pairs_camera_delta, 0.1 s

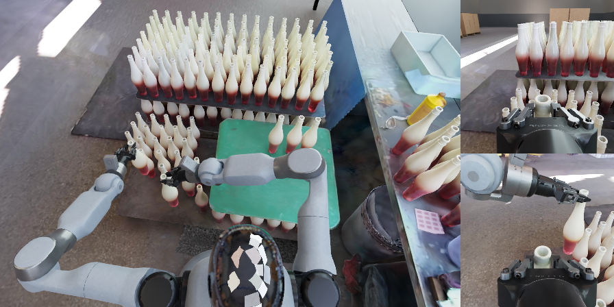R -299 113 1140, -78 16 61, 26 -80 54, 28. L -475 -48 1246, 0 -59 81, 100 2 1, 28. Camera 1473, 2 -56 -83

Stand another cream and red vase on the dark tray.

R: position x=-9 y=+19 z=+23 rotation rx=-0.4 ry=-0.9 rz=+0.0 grip=-28 | L: position x=+0 y=+21 z=+28 rotation rx=-0.7 ry=+0.0 rz=-0.1 grip=-28
